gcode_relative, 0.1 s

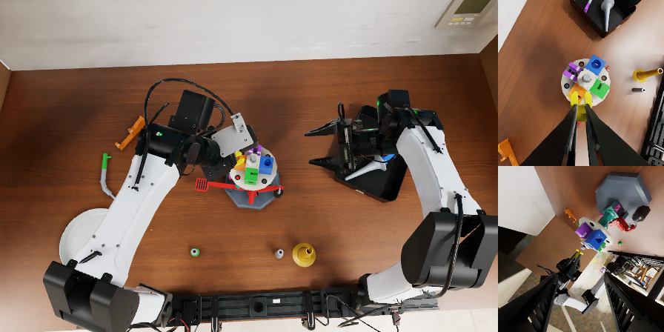R 330 -128 236, 12 92 -38, -76 -17 -63, 64. L 319 56 221, 22 -47 -86, -92 -39 -2, 12. Camera 30 31 903, 37 -2 -93, -5 -100 0

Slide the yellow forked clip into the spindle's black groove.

T1 G91 G1 X0.0 Y0.0 Z0.0 A0.0 B0.0 C0.0 S64.3
T2 G91 G1 X0.2 Y-1.3 Z-2.1 A-0.1 B0.1 C-0.2 S0.0
